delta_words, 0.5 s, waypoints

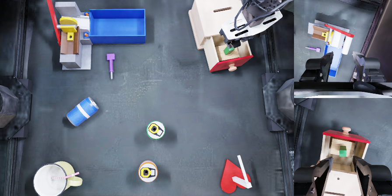R 254 611 273, 0 100 -1, -92 0 -39, 39. L -239 508 408, -4 100 -6, -28 5 96, 45. Camera 744, 0 98 18, 100 0 0

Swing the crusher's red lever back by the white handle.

R open 1 L left 10 down 21 away 14 tipaway 3 cw 15 tipright 3 open 1
